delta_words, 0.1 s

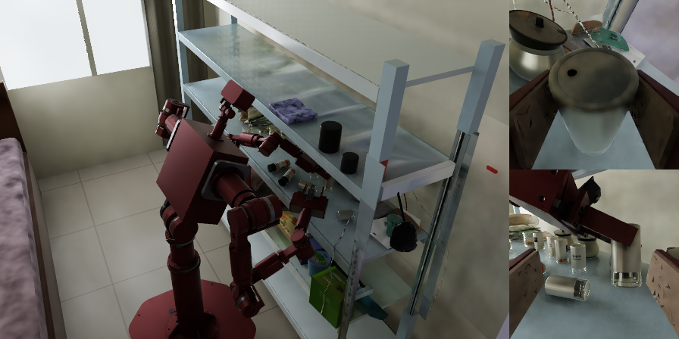R 249 1118 1493, 31 -9 95, 95 1 -31, 62. L 317 1117 1588, 79 39 -48, -36 -34 -87, 39. Base. Camera 1245, 0 56 83, 100 0 0

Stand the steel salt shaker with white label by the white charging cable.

R left 6 down 3 near 18 tipaway 0 open 1 L right 23 down 24 near 15 tipaway 13 ccw 1 tipright 3 close 12 B500500499
